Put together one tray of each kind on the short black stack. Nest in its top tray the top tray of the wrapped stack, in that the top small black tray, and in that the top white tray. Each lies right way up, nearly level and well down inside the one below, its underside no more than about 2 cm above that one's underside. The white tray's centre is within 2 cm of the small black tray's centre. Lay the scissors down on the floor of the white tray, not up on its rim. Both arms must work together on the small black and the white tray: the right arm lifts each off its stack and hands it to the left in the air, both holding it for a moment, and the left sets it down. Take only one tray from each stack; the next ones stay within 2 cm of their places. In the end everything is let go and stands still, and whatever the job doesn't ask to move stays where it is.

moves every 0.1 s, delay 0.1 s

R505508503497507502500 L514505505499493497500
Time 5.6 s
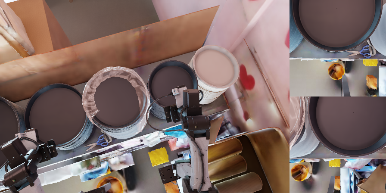C575 R536747308485588545595501530098 L395749264485590542595502531098

R510515506495515504500 L528510510498487495500
R517527510491526506500 L547519517496477491500
R524536513488534508500 L556523519495467488500
R528539515487540509500 L559526521495459487500
R529540516487542509500 L558529521493454486500
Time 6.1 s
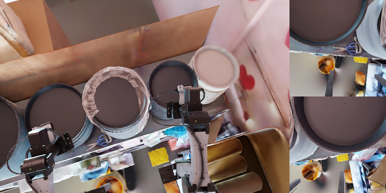C575 R541755310489591540599509507098 L413754271488592536591496542098

R528538516487543509500 L557530519493451486500
R528538516487544509500 L557528519493450486500
R528539515487544509500 L559523519494450487500
R528540513487544509500 L560521520495451487500
R524542511489538508500 L561522518494452487500
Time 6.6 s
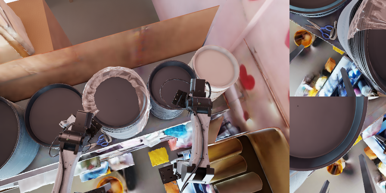C575 R551771317496596526588516455098 L440766282490597521560489579098

R520543510490533506500 L562524517493453487500
R512545508493522504500 L553528513492459488500
R507545509496514502500 L543532509491465491500
R504537506498508500500 L524537502491475495500
R503527506500505500500 L513539501492483498500
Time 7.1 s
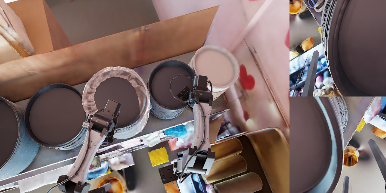C575 R556788320496599516568515428098 L462778290496599510518490598098

R503514505501503499500 L505533498493490500500
R503508503 L501529496493494501500
R502505500 L501519495495497501500
R502505497 L499512494496498501500
R502506495496501500500 L499507493496498501500
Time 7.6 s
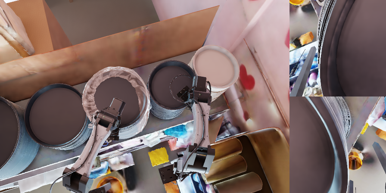C575 R557792322497598520566517427098 L464788292497600506508494600098

R502506494496501500500 L498505492496499501500
R501505494496501500500 L498505491495499502500
R501504494497501499500 L498505490495499502500
R501502496 L498504491495499502500
R501501497 L498504492495499502500
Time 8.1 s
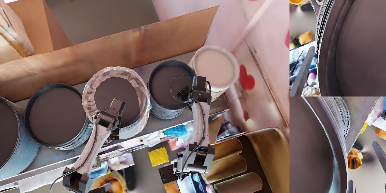C575 R557793322497598518565516426098 L465789292497600506507494600098

L499504494496500501500
L500502496
hold
hold
hold
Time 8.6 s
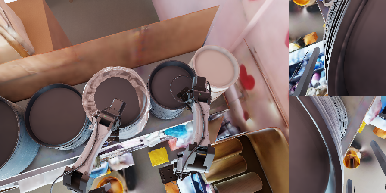C575 R557793321498599517565514425098 L464790290496600502506498600098

hold
hold
R501499500500500501460 L500499499501501500460
R502500498500501501460 L500500496501501499460
R502499498500501501460 L500500497501501499460
R501499499500501501460 L501498499502501499460
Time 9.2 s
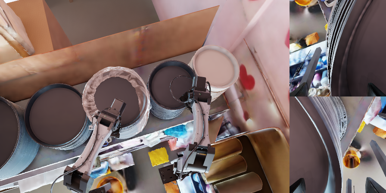C575 R558794321498599517565514425050 L464792288495600499506501600050

R501499499500501501460 L502493503504501499460
R500499499500500501469 L502492503504501499470
R500499500501500501484 L501492501503501499484
R500499500501500500490 L500492500502501499485
R500499500501500500490 L499493500502500499486
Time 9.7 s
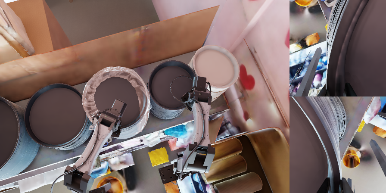C575 R558794321498599516565514425011 L464792289495600501507499600015

R500499500501500500490 L499493500
L499494500
L499496500
hold
hold
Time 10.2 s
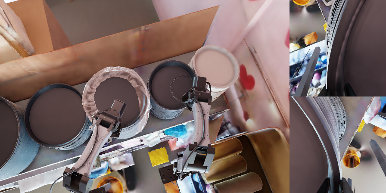C575 R558794321498599516564514425011 L465790289496600503507498600015

hold
L499500500500500500514
L500500500500500500512
L500499500500500500511
L500498500
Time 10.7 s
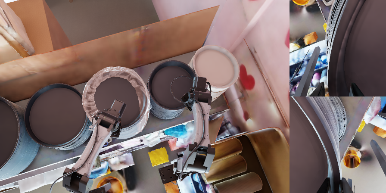C575 R558794321498599517564514425011 L465790289496600503507498600026

L500498500
L500498500
L501498501
L501498502
L501498502
L500498502
L501498502
L501498502
L501498502
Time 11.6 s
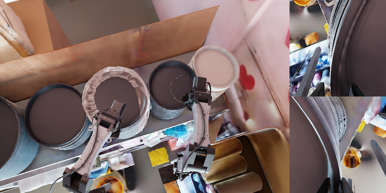C575 R558794321498599517564514425011 L464790288496600502507498600026

hold
hold
hold
hold
L500501500500500500474
L500501500500500500474
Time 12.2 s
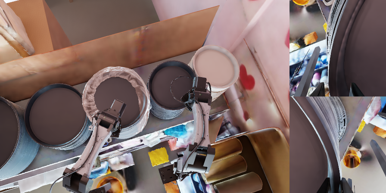C575 R558794321498599517564514425011 L464789289496600503507498600018

L500501500500500500491
L500501500500500500493
L500501500500500500493
L500501500500500500493
L500490500
L499479500501500500493
L493463495504500500493
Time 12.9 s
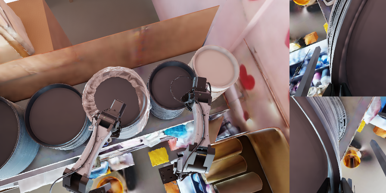C575 R558794321498599517564514425011 L464788288496600502507498600008

L486455490506500500493
L464460482507500501493
L445465480508500501493
L425481483506499502493
L416496488503499503493
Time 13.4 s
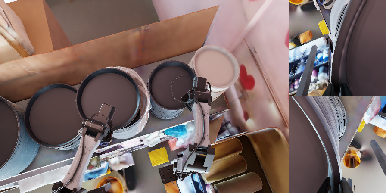C575 R558794321498599517564514425011 L454773283499600510505490599008

R500490499 L416506494502501503493
R500480498501500501490 L419510497502504502493
R499460497503500502490 L422507499504506501493
R498444496505500504490 L423504500505507500492
R486441493506497504490 L422504500505507501492
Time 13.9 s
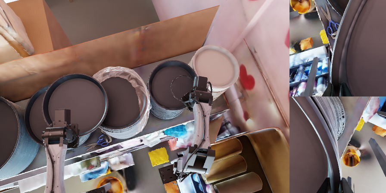C575 R558788320497599517564515425011 L418774277496600508497492600008

R473446489505493505490 L422505500505507501492
R450467483501486504490 L422508501504508501492
R432482483499481503490 L422510503504508501492
R421493484498478502490 L434524508504508501492
R422496486499479500490 L448536509503508501492
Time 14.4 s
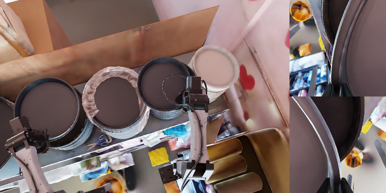C575 R543771316493597523575521437011 L386776272497599510495490599008

R424497487499481499490 L472557512502507500492
R426496489500482498490 L488576514501506499492
R429495492501483498490 L496584514502505500492
R432498495501484497490 L496582517503503501492
R447502498500488497490 L493566521506502503492
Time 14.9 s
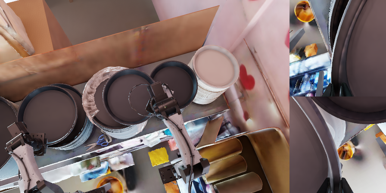C575 R511768309486597519591520464011 L379800269501600505499495600008

R461503500500492497490 L492554523507502504492
R481502503500497498490 L492542521507502504492
R492501505 L494537518506501503492
R497502506 L496530515505501503492
R497502506 L498524512504501502492
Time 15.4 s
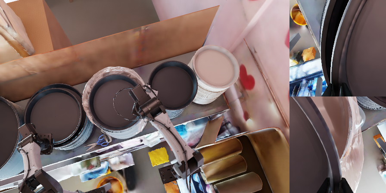C575 R499768307486597518595518474010 L378818272499600507500493600008

R497502506 L499516510503501501492
R496502506 L498512509
R497502506 L499511507
R498502504 L500510506
R499501502 L501510505
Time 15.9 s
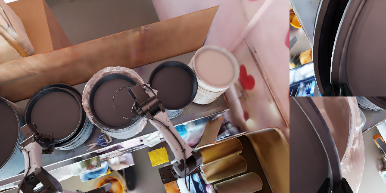C575 R499769308487598517595517473010 L378821273498600510501490600008

L501510505
L501509505
L502506503
L501502502
hold
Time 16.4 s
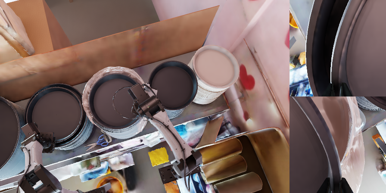C575 R499769308488598517595517473010 L378823275498599510502490599008

hold
hold
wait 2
L502485497500500500540
L503470496500500500540
L513451497503503500531
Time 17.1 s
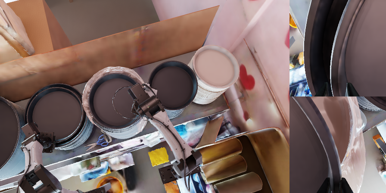C575 R498769308487598518595517473010 L378823275499599510502490599033

L522434499506506501500
L540430502510512501500
L553435503511515499500
L561443503511517498500
L563449501510518497500
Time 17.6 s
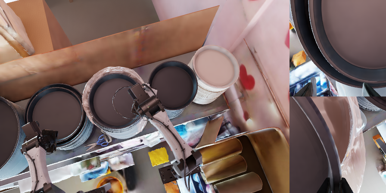C575 R498769308487598518595517473010 L390801278499597524513477596050

L563452500510518497500
L562451500510517497500
L560449502512517498500
L559445505513516498500
L558443506514515498500
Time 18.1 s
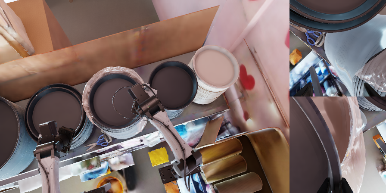C575 R498769308487598518595517473010 L419781281511592538539461583050

L557443506514515498500
L554445505514514498500
L552447504513514499500
L539457502511510499500
L527466501509506499500
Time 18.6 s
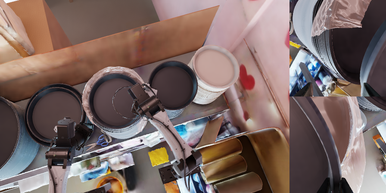C575 R498769308487598518595517473010 L443762285524584548555447564050

L510480500505502500500
L502486499504500501500
L498488499503499501500
L497490499503499501500
L497490499503499501500
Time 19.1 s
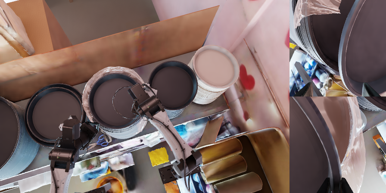C575 R498769308487598518595517473010 L446760285526583549556445562050

L497490500503499501500
L497490500503499501500
L498492499
L498495499
L498498499
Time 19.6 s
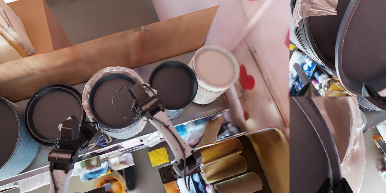C575 R498769308487598518595517473010 L446757285526582551556444561050

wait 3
L502507505
L505514511501500500500
L508523517
L511531522502500500500
L511532523
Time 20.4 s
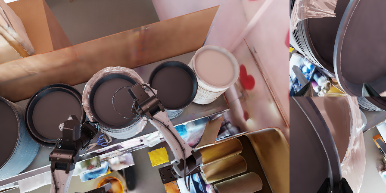C575 R498769308487598518595517473010 L447759286525581553556443560050

L509530524
L507523520
L506518516
L505513511
L503512507
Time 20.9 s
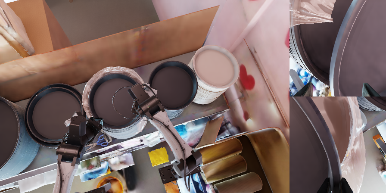C575 R498769308487598518595517473010 L449766292525580555556442559050

L502512505
L502513504
L502514503
L502514503
L502512502
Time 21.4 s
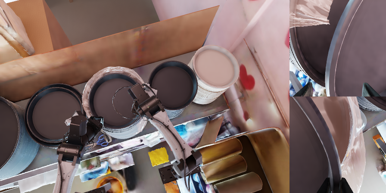C575 R498769308487598518595517473010 L449767293525579555556441559050

L502506502
L501501501
hold
hold
hold
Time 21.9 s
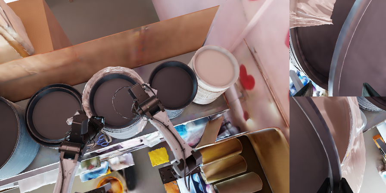C575 R498769308487598518595517473010 L450769293525580554556442559050

L500501499499501501460
L499502499499501501460
L499502499499501501469
L500502499499501501489
L500501499499501500490
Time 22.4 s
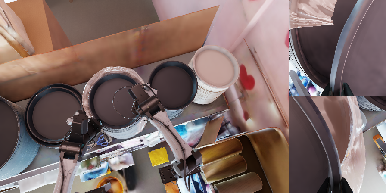C575 R498769308487598518595517473010 L450769293525581554556443560011

L500501499499501500490
L500501499499501500490
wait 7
R505490500501502502540
R511480500502505503540
R530480507501514504540 L484502497500497500490
R549487512500523503540 L469498498502493498490
R568504519496533503540 L448500496503487497490
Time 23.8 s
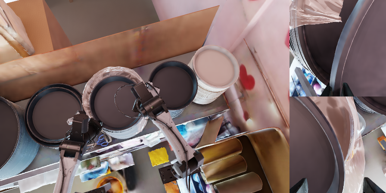C575 R502764310484596522592522468063 L448772292524583550557446562011

R573519522493537502525 L435500492503485496490
R574529524491539503507 L430499489503484495490
R572532528492540504500 L430497490504485495490
R570532530493540505500 L432500489504486495490
R570536532492540505500 L434502489503487495490
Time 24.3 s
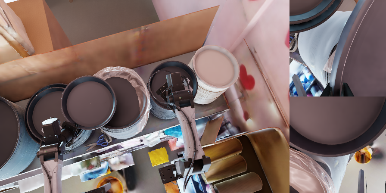C575 R533767321492597525563524426097 L418775289513584553539447575011

R570538532491540505500 L435504490503488495490
R570536532492540506500 L434507492502488494490
R571531534494541505500 L436508495502488495490
R572527534495541505500 L437506498504488496490
R572528533494542505500 L452518501505491498490
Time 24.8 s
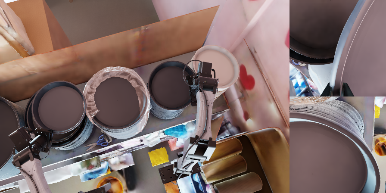C575 R562779334498598520515520403097 L388781283506585552518448584011

R572531530493542506500 L464532503506492499490
R561537522491538506500 L479550506506495499490
R550542514489533506500 L487564506505496499490
R529549504487523506500 L489563509506496500490
R514554498486515506500 L487557511508495502490
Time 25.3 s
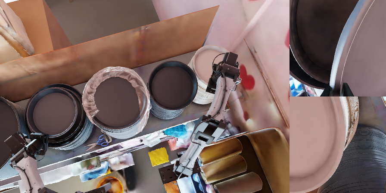C575 R589789349501598519468518407097 L379802280506587549508451587011

R503548491487508505500 L485541514509496504490
R501539491489505503500 L485530514510496504490
R500528491491503502500 L487520514509496504490
R500523492492502502500 L490518511508496503490
R501522491492502502500 L492513509507497502490
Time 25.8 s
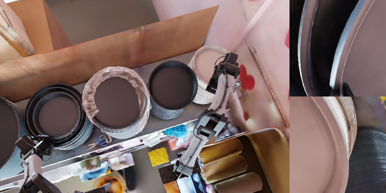C575 R592799350499599513459511409097 L377821280505586551507449586011

R501521491492502501500 L494509508506497501490
R500519491493501501500 L495502507506497501490
R500518491493501501500 L497500505505497500490
R500516491493501501500 L498499503504497499490
R500513492494501501500 L498499503503497499490
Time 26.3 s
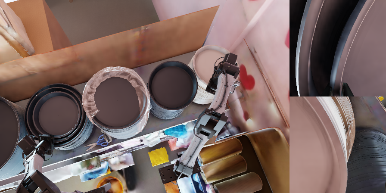C575 R592801349498599510458509409097 L375825282502585553509447584011

R500507493496501501500 L499499502503497498490
R499501495 L499499502503497498490
R499498497 L500499502503498499490
R499498498
R500497499
